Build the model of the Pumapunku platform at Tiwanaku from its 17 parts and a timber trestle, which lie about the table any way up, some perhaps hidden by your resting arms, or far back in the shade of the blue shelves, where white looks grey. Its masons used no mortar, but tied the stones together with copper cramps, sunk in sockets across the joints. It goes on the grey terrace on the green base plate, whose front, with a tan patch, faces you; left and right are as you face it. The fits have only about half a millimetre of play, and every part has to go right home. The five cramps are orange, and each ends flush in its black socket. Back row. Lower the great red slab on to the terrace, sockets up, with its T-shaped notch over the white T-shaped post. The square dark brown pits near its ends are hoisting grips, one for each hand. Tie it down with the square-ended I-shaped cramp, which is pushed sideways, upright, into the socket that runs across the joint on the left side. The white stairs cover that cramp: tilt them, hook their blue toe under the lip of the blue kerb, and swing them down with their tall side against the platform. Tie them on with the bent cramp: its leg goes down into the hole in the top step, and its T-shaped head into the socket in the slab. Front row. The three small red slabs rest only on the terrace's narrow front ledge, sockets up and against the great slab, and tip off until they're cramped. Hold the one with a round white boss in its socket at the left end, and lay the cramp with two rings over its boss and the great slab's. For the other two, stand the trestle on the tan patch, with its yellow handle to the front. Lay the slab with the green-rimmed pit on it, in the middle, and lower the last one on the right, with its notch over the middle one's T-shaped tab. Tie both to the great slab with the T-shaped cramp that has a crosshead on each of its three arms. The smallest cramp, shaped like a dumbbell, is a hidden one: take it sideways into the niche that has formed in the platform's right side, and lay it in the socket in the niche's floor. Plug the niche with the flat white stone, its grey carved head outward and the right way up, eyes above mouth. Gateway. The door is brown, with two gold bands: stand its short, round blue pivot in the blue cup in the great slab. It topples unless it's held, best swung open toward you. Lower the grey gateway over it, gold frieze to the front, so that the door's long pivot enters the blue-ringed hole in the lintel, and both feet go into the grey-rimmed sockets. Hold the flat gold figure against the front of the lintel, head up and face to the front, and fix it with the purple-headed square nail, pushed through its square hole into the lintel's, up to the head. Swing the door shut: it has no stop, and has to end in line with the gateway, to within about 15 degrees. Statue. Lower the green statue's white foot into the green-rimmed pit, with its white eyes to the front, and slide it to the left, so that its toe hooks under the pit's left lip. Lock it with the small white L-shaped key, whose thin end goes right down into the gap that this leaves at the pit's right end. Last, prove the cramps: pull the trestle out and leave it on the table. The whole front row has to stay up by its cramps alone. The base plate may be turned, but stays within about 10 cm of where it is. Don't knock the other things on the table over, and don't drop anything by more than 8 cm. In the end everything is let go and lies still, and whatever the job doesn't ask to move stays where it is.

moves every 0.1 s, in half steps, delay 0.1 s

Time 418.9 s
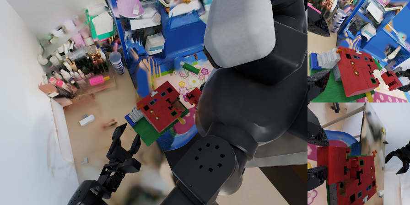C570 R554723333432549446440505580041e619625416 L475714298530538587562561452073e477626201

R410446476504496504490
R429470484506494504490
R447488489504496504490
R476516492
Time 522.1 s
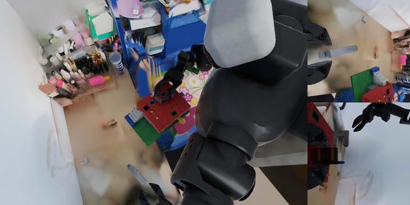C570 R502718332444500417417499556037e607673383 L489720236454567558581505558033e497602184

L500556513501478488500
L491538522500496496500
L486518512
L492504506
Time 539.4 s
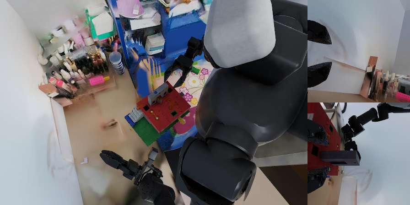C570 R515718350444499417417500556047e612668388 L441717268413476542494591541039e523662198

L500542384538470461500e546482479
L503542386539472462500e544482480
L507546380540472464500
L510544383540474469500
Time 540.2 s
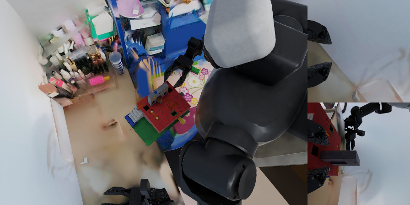C570 R515718350444499417417500556047e612668388 L443734221401513498504546589039e535655192

L556536389540474486500
L567530392540474491500e557504511
L582528400533476495500e565508519
L589520406529476499500
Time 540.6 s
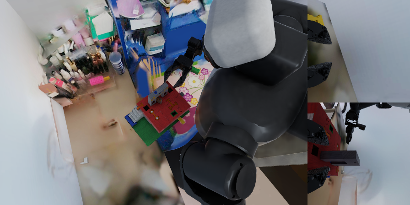C570 R515718350444499417417500556047e612668388 L454740199404524486490517598039e544655193

L585518419523480502500
L578516432517484503500
L532516457509490500500
L487514479
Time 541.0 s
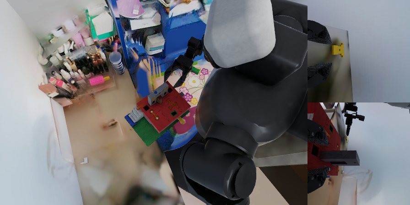C570 R515718350444499417417500556047e612668388 L468743182406526477476501597039e553657197

L478506496
L489500496e503504505
hold
L503498496
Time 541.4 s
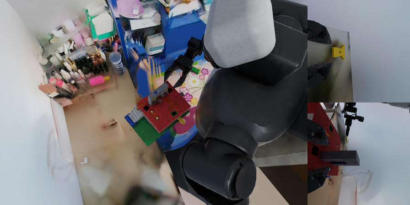C570 R515718350444499417417500556047e612668388 L466745181406526477476500597039e552658198

hold
hold
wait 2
L482506496
L462512490
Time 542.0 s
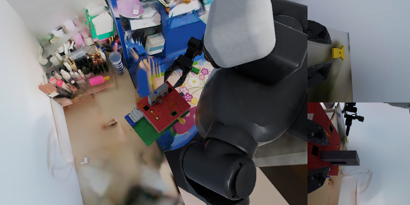C570 R515718350444499417417500556047e612668388 L466745181407527477476500597039e552658198

L452510489
L452506489
L463506489
L470504490
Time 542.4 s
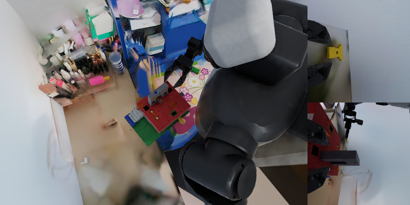C570 R515718350444499417417500556047e612668388 L458747179407527477476500597039e548660199

L486502494500500500460
L494498496501500502460
L496498497500500500471
L498498496498498501473
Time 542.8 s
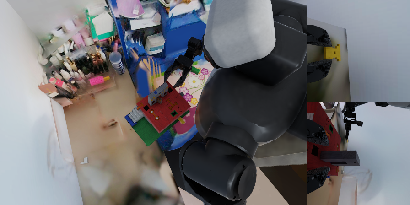C570 R515718350444499417417500556047e612668388 L455748178406527477476500597027e547661199

L497498499498500501473
L499500498500500500473
hold
hold
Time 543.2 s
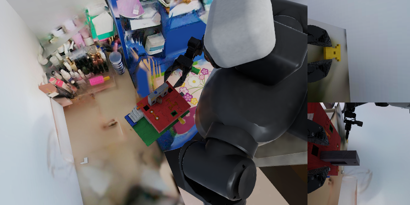C570 R515718350444499417417500556047e612668388 L455748178406526477476500597027e547661199

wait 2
L500476500
L500452500
L477452534490508498490
L456462569481516494490
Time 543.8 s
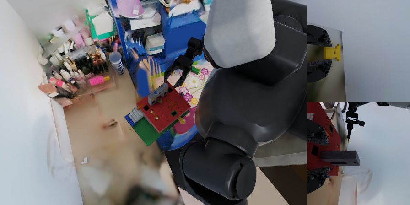C570 R515718350444499417417500556047e612668388 L454742179407526476476502597027e546656195

L445482599473524491490
L445494613465528493490
L458490622462528499490
L470480623458528505490e475502499
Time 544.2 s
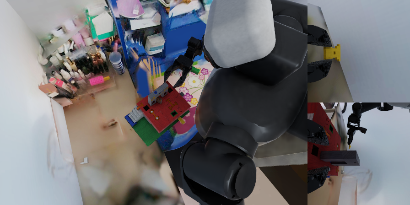C570 R515718350444499417417500556047e612668388 L444738199405526485492526596027e538651189

L492476623459530512490e491508504
L503468617462528517490
L516472617464526518490
L523470621467528519490
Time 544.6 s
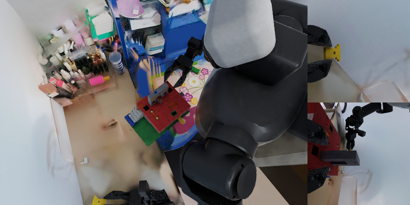C570 R515718350444499417417500556047e612668388 L443733224401514500508555583027e534653190

L528470622469530522490
L531468623471530526490
L533466622472528530490e513530525
L533464622473530531490e513530527
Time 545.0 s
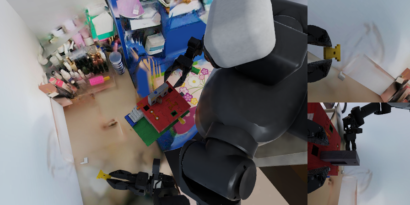C570 R515718350444499417417500556047e612668388 L449725249402497521512576564027e533656193

L528466618474530533490
L522466619473532536490
L520466620475534539490
L520468620475536544490
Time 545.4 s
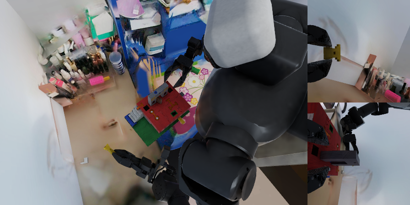C570 R515718350444499417417500556047e612668388 L454717275414479546502589545027e532662198

L517474614475538544490
L513478610477538543490
L513480606480542544490
L514482603480544544490
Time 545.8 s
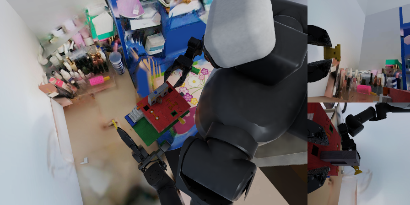C570 R515718350444499417417500556047e612668388 L459711299441464572482593532027e522667204

L516488595480546544490
L518490589480548541490
L522494583481548539490
L524492580483548538490
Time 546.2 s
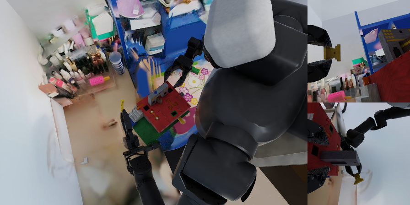C570 R515718350444499417417500556047e612668388 L464708319482463591464589528027e507668212

L534494577483552538490
L537492573483554538490
L543488568485552537490
L550484564487552536490
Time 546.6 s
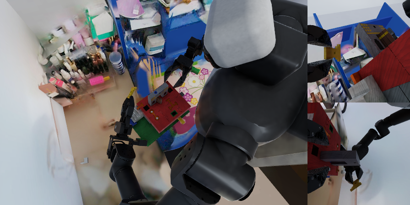C570 R515718350444499417417500556047e612668388 L473707334527477593452581534027e492665221

L559480560488554535490
L564476555489554537490
L568472551492554538490
L572470545495554538490
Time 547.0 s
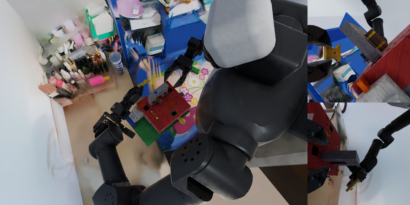C570 R515718350444499417417500556047e612668388 L486705345565498576447571546027e479660233

L571472538497554539490
L572472531498554541490
L569474526502552544490
L566474520505552545490
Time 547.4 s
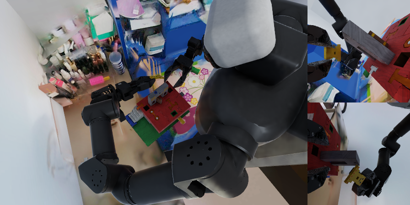C570 R515718350444499417417500556047e612668388 L500700352585523546449557565027e471653248

L563476513508550543490
L560476508511552544490
L554482500513552543490
L550482497516550541490
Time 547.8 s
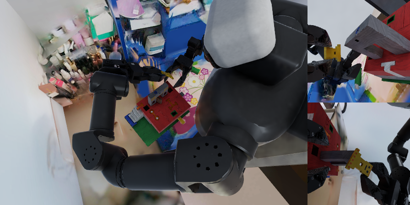C570 R515718350444499417417500556047e612668388 L511696354585550517462537584027e466644261

L541488493518550540490
L537488488520554539490e485434550
L529492483521554537490e486430543
L518498478522554536490
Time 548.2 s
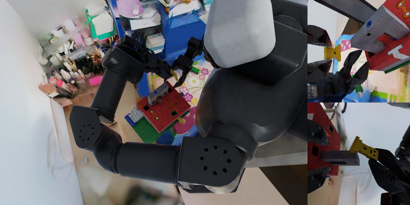C570 R515718350444499417417500556047e612668388 L519693353569572497488516598027e463634271

L510500470521556532490
L505498466522558529490
L491502460520558526490e491432513
L482504455518558522490e489426510
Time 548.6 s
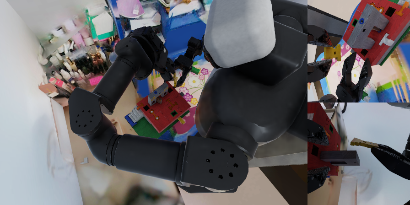C570 R515718350444499417417500556047e612668388 L521693347547587486527501596027e462624276

L460508446514558524490
L454510440513560522490
L448516446511554517490e493454490
L446522451507548514490e496452496
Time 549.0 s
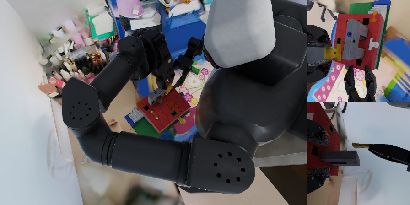C570 R515718350444499417417500556047e612668388 L514694336525595481566497575027e460614275

L453532477502526513490
L476538501499506503490
L492526506e506492517
L500510500e504484512
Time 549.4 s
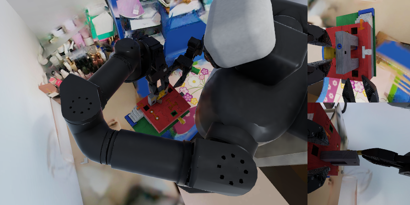C570 R515718350444499417417500556047e612668388 L507700333517597480578499563027e460610276

L495500498
hold
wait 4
L497500504
L493498508496502502490
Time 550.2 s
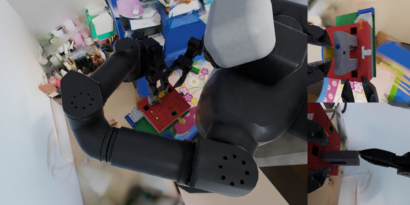C570 R515718350444499417417500556047e612668388 L506701333517596480578499563027e460608277

L494498510496502500490e512470528
L496498509496500497490e512466528
L488500504496500500490
L493502504495500498490
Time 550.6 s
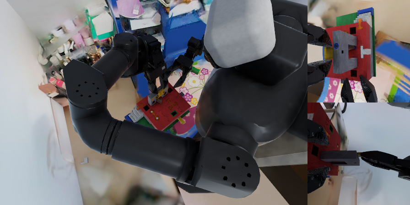C570 R515718350444499417417500556047e612668388 L505700335518596477578500563027e462605281

L496500504496500496490
L496500504496500496490e509490518
L496502504e510488520
L491500504496500500490
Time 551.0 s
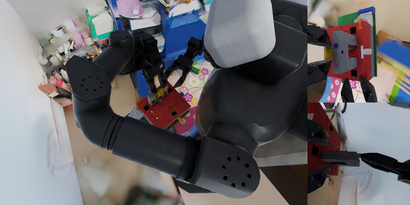C570 R515718350444499417417500556047e612668388 L505700335521594474578500562027e463604284

L495500503494500496490
L496502504494500496490
L496502504
L496502504496500497490
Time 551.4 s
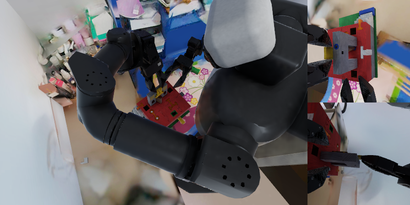C570 R515718350444499417417500556047e612668388 L504700336523593471578500562027e465605287

L497502504
L497502504
L496502502
L496502502
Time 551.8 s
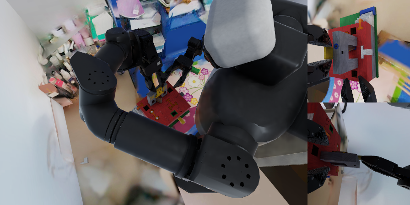C570 R515718350444499417417500556047e612668388 L504700336524592469578500562027e465606288

L496502502
L496502502
L496502502
L496502502
L496502502
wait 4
R521498507498510496479
R544496516496518493479
R578498530494526483485
R593496543493532477495
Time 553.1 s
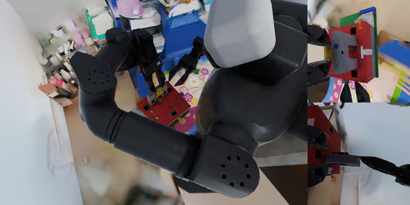C570 R521717353436500423424505564030e620663389 L504700336524592469578500562027e465606288

R600508557499528471500
R595516564502522468500
R589520574508520467500
R588524577512518467500
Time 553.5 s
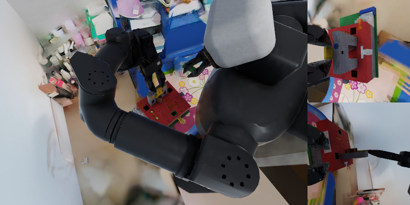C570 R539719367423515439441518579027e634645397 L504700336524592469578500562027e465606288

R591522578512518467500
R592522577512520467500
R598522569510522466500
R599522564508526467500
